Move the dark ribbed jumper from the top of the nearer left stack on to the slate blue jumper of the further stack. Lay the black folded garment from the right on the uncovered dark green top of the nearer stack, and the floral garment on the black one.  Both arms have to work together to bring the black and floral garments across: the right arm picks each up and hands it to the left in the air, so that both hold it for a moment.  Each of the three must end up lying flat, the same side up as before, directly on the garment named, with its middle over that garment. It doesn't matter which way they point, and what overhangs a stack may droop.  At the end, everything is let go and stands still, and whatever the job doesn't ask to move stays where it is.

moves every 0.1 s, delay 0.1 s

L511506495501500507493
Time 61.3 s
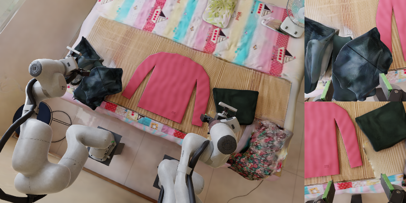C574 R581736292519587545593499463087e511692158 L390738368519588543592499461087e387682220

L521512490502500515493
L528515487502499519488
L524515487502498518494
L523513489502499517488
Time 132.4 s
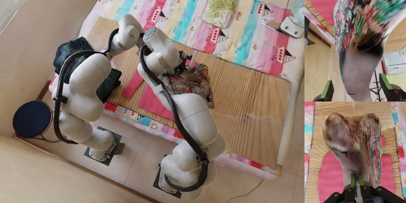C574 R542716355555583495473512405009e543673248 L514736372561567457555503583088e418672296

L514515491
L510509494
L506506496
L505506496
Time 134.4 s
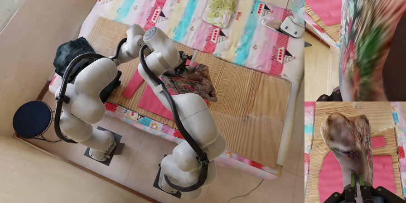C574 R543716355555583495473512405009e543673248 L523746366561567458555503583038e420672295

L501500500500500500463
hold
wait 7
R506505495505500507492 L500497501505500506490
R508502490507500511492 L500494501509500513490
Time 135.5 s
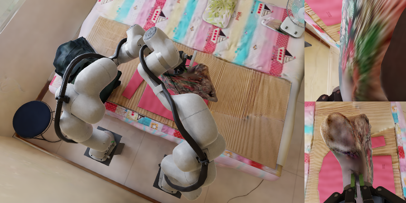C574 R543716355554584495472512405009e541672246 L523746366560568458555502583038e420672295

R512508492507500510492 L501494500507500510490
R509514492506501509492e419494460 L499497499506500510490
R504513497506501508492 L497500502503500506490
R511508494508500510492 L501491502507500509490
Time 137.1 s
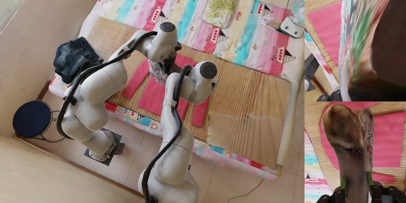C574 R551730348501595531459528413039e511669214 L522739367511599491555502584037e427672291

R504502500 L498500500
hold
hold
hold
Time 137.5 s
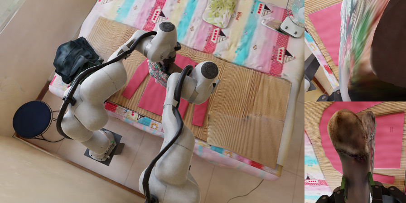C574 R552731347501595530459528413041e511668214 L522739367511599491555502584037e427672291

hold
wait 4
R500486495500500500505
R499471491500500500505
R498471489
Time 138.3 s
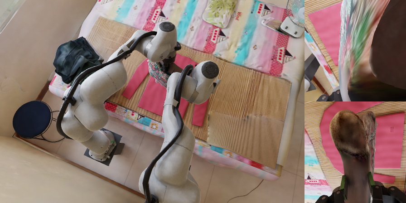C574 R552730347501595530459528413042e511668214 L522739367511599491555502584037e427672291

R501475487500499500505 L489491495497506506490
R507477486500500500505 L478483490495511511490
R517477480500500500512 L473477490495512514490
R521484477499499500509 L476479491496511513490
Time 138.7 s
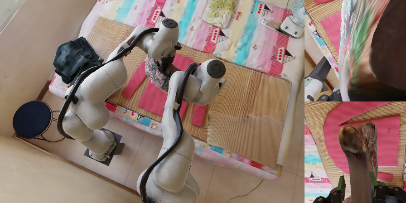C574 R555717342502595531458529414052e509669211 L516735364500599485563512577037e428673293

R518497484500499500506 L485489494497507509490
R519499485500500501509 L487489496498507507490
R522499482500500500509 L484488495497508508490
R526499479500499500509 L481486493497508509490
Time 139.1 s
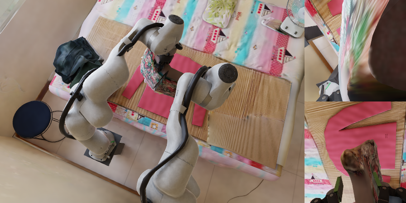C574 R564715335502595530458528414062e509669209 L508729361485597481570524568037e431675296

R526500480500499500512 L484485494497508509490
R525500480500500501509 L482487494497509509490
R526499480500500500507 L482486493497508509490
R525499480500499500509 L484485494498508509490
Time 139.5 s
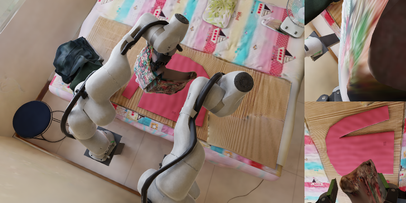C574 R574715328502595530458528414078e509669208 L501724357471594479573535558037e434677297

R525500480500499500509 L481485494497509510490
R525500480500500501507 L483487494497509509490
R513499489 L480484493497510510490
R500499498 L475480492496512513490
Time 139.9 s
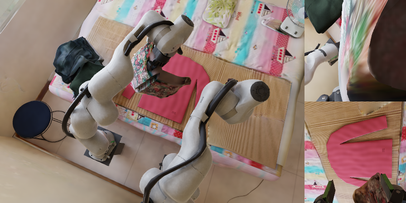C574 R586715320501595530458528414087e510669208 L493717354456587479575549545037e437679298

R496499501 L473477490496513514490
L475479491496512513490
L475481492496511512490
L478483493497510511490
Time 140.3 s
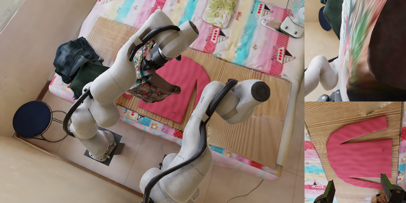C574 R586715320501595530458528414087e510669208 L484710350439578483572563530037e440679297

L483487495498508509490
L489493498499504505490
L491495499499503504490
L491495499499504504490
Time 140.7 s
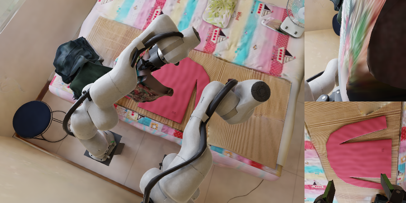C574 R586714320501595530458528414087e510669208 L477704347429569487567572518037e439678293

L489493497500505505490
L492494497500504504490
L492495499500503504490
L493496500499503504490
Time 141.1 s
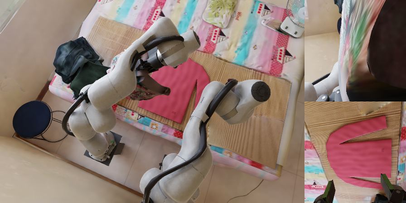C574 R586714320501595530458528413087e510669208 L474702345425565490564576514037e438676291

L493496499499503504490
L493495498500503503490
L495497500
L498499501
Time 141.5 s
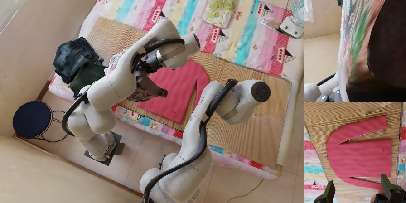C574 R586714320501595530458528413087e510669208 L472700344422562491561578510037e437675290

hold
hold
hold
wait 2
L485495497499504506490
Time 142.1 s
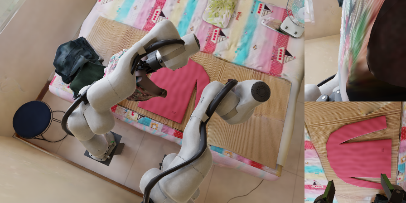C574 R586714320501595530458528413087e510669208 L472700345422562492561579510037e436675289

L471491493498509511490
L474492493499507509490
L475497494500506506490
L470501496499506507490
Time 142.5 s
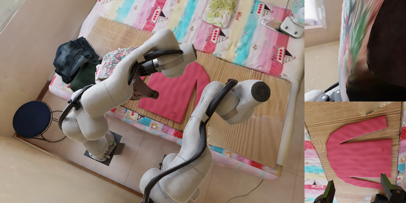C574 R586714320501595530458528413087e510669208 L464697342415553498553585504037e431671284

L468503495500507508490
L469503494501507506490
L468505495501505506490
L463508496501505507490
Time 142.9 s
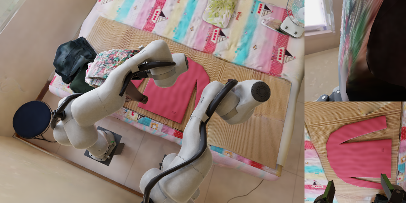C574 R586714320501595530458528413087e510669208 L453697340411545505545589499037e422667275

L476506497500504504490
L477504497501504503490
L472505496501504505490
L462509495501506507490
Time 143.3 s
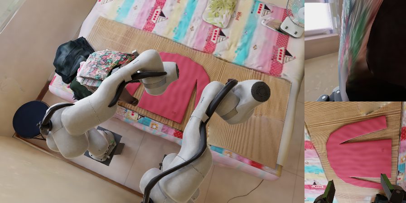C574 R586714320501595530458528413087e510669208 L440700338408538511538593497037e412666266

L474506496501504504490
L477504497501504503490
L473505497500504505490
L463509495501506507490
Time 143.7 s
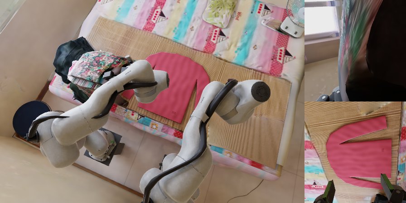C574 R586714320501595530458528413087e510669208 L431702336407532516532595496037e404666258

L474506495501505504490
L476504497501504503490
L472505497501504505490
L462509495501505507490
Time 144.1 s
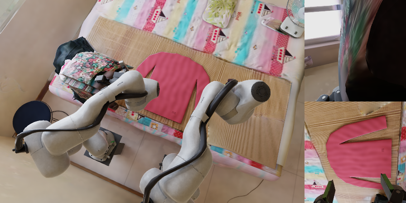C574 R586714320501595530458528413087e510669208 L417705334406524523524597496037e394668249

L475507496501505504490
L481509502501504503490
L480514508500504505490
L486524515500503505490
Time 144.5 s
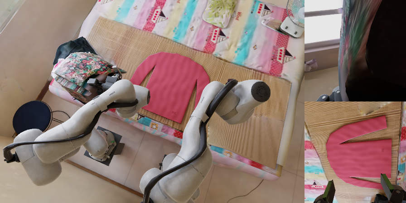C574 R586714320501595530458528413087e510669208 L407708333406517529517598495037e386671242

L500527521501503502490
L510517519
L509518519
L510520520
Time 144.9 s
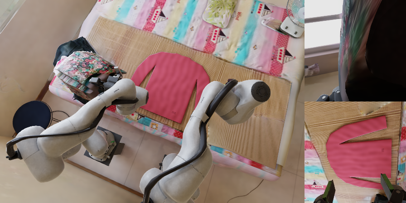C574 R586714320501595530458528413087e510669208 L406718341406514532513599495037e389670246

L510521521500500501490
L510525521
L510528520501499499490
L509527518
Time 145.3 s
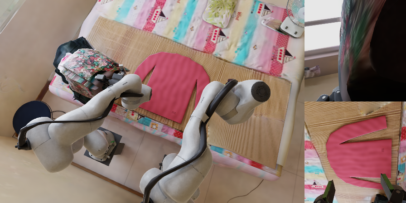C574 R586714320501595530458528413087e510669208 L411725349406511532510599496038e398666255

L508530518500498499490
L508532518500499500490
L509523516
L509524515
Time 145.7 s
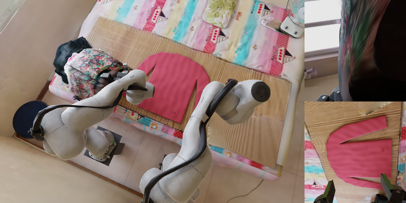C574 R586714320501595530458528413087e510669208 L415737356406511532510599496038e408665266

L506526514501499501490
L505527513
L505530512
L506529511501500500490
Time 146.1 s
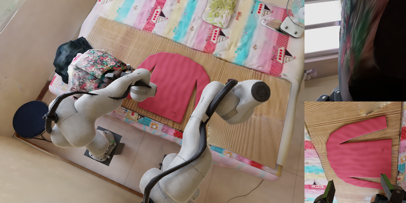C574 R586714320501595530458528413087e510669208 L417749362405509531508600497038e418667277

L504524508
L503528507501500502490
L503531507
L502523505
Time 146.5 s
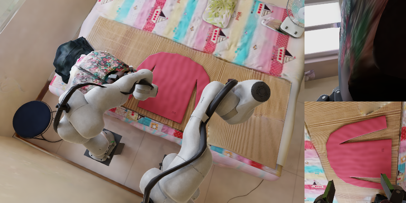C574 R586714320501595530458528413087e510669208 L419758364406507532507600497038e424669284

L500520503501499501490
L500516502
L500521502
L500514502
